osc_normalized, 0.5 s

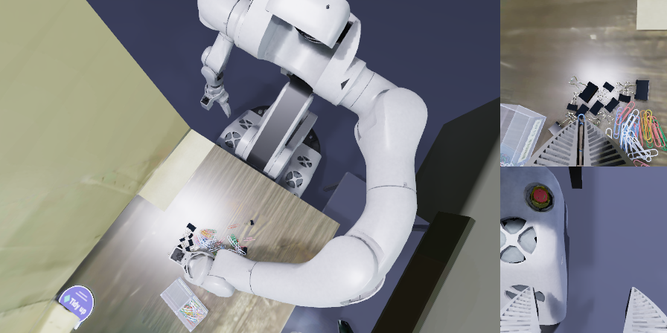R -17 -331 -233, 9 0 -100, 1 -100 0, 119. L 590 14 78, 24 -28 -93, -97 -12 -22, 4. Base. Camera 343 105 1047, -15 -10 -98, -55 83 0

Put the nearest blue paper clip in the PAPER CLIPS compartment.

[0.000, 0.000, 0.000, 0.000, 0.000, 0.000, -0.98, 0.640, 0.474, 0.101, 0.014, -0.269, 0.013, 0.95, 0.000, 0.000, 0.000]
